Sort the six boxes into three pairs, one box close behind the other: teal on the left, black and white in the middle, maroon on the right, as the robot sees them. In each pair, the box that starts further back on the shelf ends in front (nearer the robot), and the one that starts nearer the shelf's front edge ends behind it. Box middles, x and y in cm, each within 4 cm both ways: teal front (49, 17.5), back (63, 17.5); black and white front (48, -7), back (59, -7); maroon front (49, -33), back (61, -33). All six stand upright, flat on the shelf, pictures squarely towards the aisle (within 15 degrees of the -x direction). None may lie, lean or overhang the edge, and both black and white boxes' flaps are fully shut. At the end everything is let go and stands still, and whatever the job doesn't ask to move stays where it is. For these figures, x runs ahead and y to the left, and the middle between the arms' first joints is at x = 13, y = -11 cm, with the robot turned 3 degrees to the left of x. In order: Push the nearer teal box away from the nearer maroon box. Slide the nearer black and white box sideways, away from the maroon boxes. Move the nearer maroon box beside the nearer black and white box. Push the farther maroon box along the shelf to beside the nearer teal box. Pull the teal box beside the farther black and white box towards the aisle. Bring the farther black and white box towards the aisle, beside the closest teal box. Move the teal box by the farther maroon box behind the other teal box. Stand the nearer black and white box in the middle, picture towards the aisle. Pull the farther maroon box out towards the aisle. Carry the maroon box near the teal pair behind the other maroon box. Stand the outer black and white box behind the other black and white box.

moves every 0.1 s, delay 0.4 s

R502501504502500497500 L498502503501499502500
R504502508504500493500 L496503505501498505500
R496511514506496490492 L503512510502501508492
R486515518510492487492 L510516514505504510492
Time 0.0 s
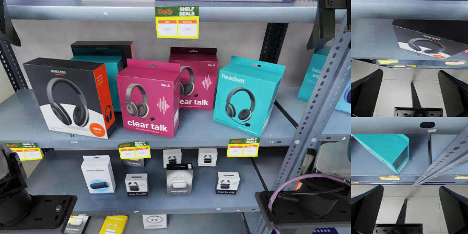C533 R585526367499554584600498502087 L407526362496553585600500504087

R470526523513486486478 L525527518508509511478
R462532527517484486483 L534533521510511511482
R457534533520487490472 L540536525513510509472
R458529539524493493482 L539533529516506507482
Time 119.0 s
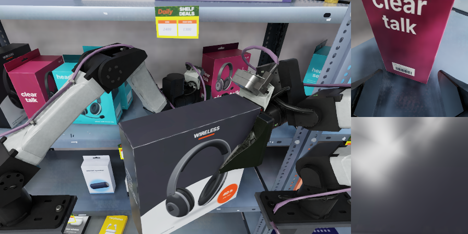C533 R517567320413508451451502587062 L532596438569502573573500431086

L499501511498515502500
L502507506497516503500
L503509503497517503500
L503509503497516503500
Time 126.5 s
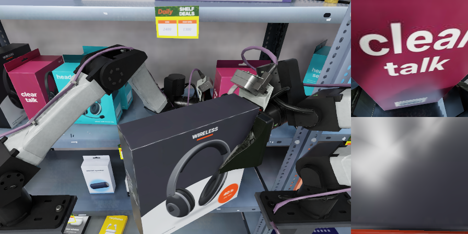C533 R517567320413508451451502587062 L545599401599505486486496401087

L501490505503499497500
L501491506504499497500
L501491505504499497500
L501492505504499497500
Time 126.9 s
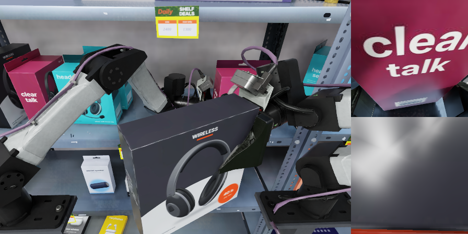C533 R517567320413508451451502587062 L545599401599505486486494401087

L501492505503499498500
L501494505503499498500
L501495504
L501497504
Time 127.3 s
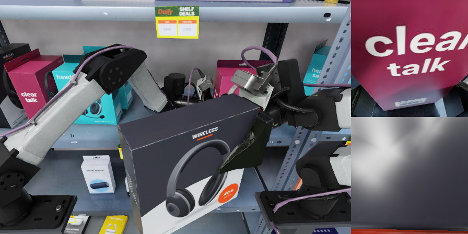C533 R517567320413508451451502587062 L546598401599504486486495401087

L501498504
L500499503
L500502502
L499507500
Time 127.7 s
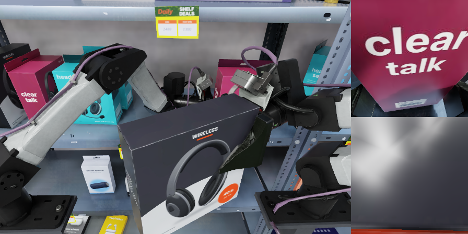C533 R517567320413508451451502587062 L546596401599503486486497401087

L499511500497499503500
L499511499497499503500
L495508501498496502500
L491505503499492500500
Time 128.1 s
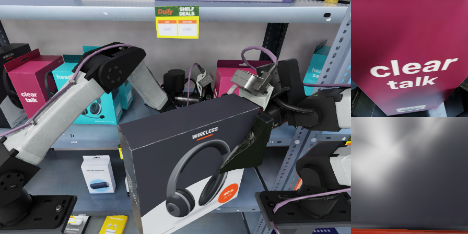C533 R517567320413508451451502587062 L546593402599501486486500401087

L484505500499491500500
L480502497499492500500
L476498497500495499500
L473496499501497498500
L468496507501494496500
L464497513501491496500
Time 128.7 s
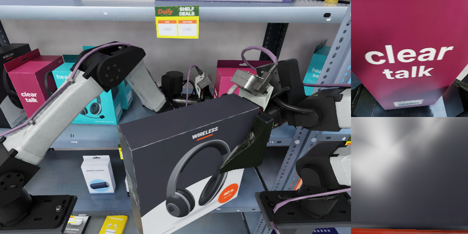C533 R517567320413508451451502587062 L544595401600502491491499400087

L465498510500484497500
L467498506500478498500
L463496490497472502500
L458493479496469506500
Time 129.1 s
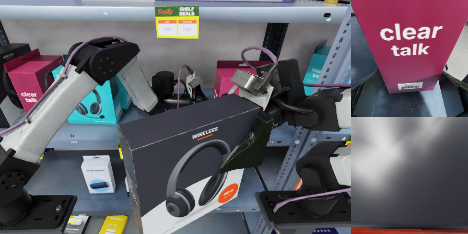C533 R517567320413508451451502587062 L535593402600500496496501400087

L444489474494467508500
L433485478495467509500
L419490487494465509500
L411498492492465510500
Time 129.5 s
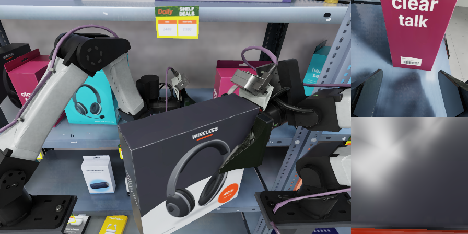C533 R517567320413508451451502587062 L522594399598505518519495402087

L404510496490463510500
L401518496488463510500
L402522494488463509500
L404523494489463507500
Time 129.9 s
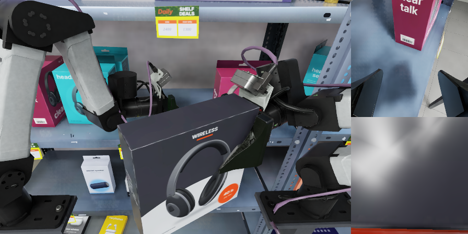C533 R517567320413508451451502587062 L502584390588511546546495412087

L408523497490464506500
L412525499490464505500
L414524502491464505500
L415523502491464504500
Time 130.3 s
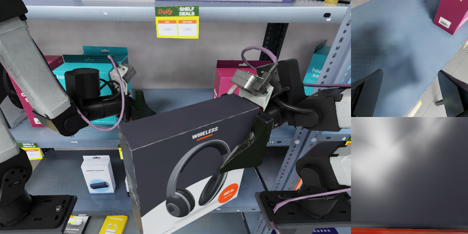C533 R517567320413508451451502587062 L472582389565518574575495434087

L413521502492464503500
L413519502494464502500
L419517498495467502500
L426515495497470501500
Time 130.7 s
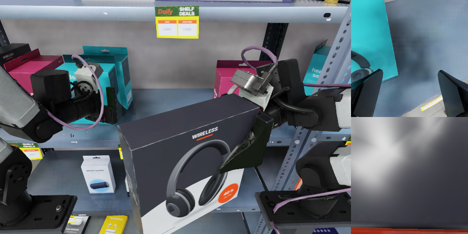C533 R517567320413508451451502587062 L446582392534519592594497466087

L435510494500475501500
L440506493503478501500
L445504493505481502500
L447502493506483503500
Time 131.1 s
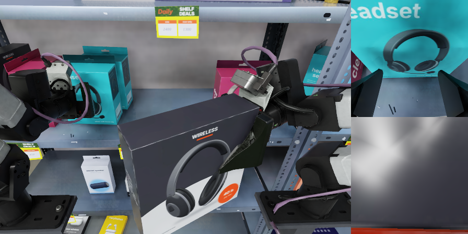C533 R517567320413508451451502587062 L420582395500520598600499501087

L457504493505487503500
L467503494504491503500
L481501496503495503500
L490501497502498502500
